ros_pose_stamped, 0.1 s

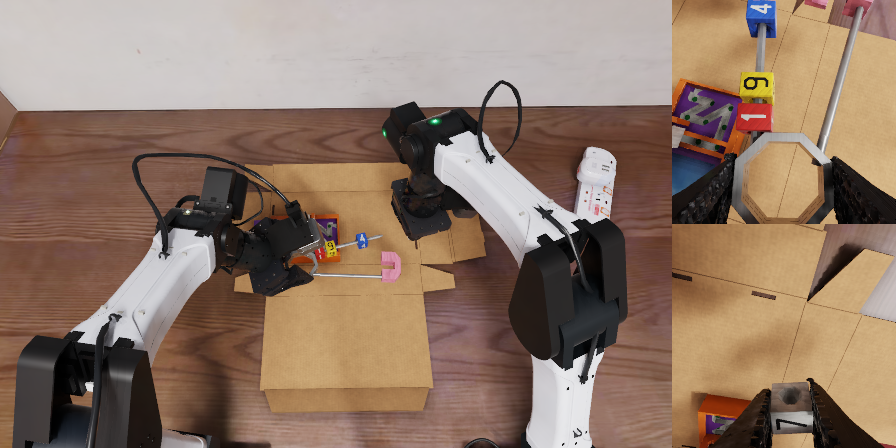R 374 -86 116, 0 2 -100, -96 -27 0, 20. L 307 104 125, 17 -62 -77, -96 -29 2, 52. Camera -13 41 818, 50 1 -87, 0 -100 -1
right_pose: {position: {x: 0.3736, y: -0.0858, z: 0.1162}, orientation: {x: -0.797, y: 0.604, z: 0.009, w: 0.008}}
right_gripper: {position: 0.0198}
left_pose: {position: {x: 0.3066, y: 0.1041, z: 0.1246}, orientation: {x: 0.757, y: -0.558, z: 0.267, w: 0.210}}
left_gripper: {position: 0.0521}

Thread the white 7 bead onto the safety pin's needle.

right_pose: {position: {x: 0.3738, y: -0.0730, z: 0.1212}, orientation: {x: -0.791, y: 0.611, z: 0.013, w: 0.015}}
right_gripper: {position: 0.0000}
left_pose: {position: {x: 0.3067, y: 0.1041, z: 0.1248}, orientation: {x: 0.757, y: -0.558, z: 0.267, w: 0.210}}
left_gripper: {position: 0.0108}
